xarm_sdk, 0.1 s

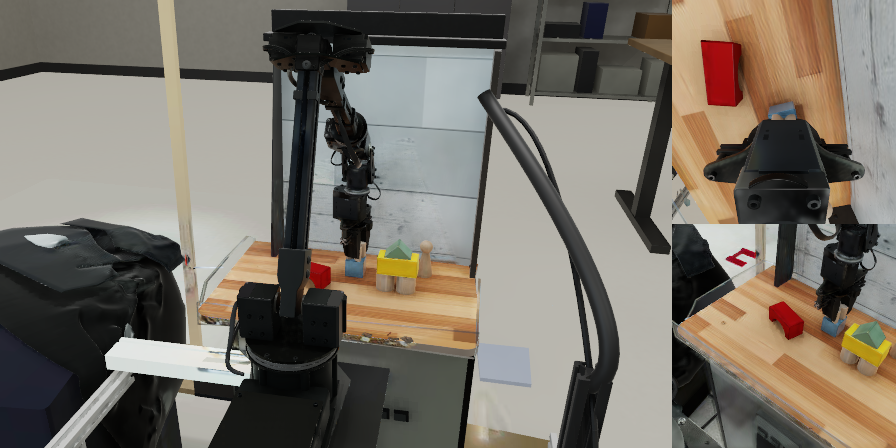R 349 -15 48, 2 0 -100, 96 -27 2, 24. Camera -488 -131 451, 90 16 -39, 18 -98 1
arm.set_servo_cartesian([348.8, -14.8, 48.3, 179.1, -0.2, 74.4])
arm.set_gripper_position(370)

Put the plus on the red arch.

arm.set_servo_cartesian([349.0, -14.4, 54.2, 179.2, -0.5, 74.7])
arm.set_gripper_position(1)
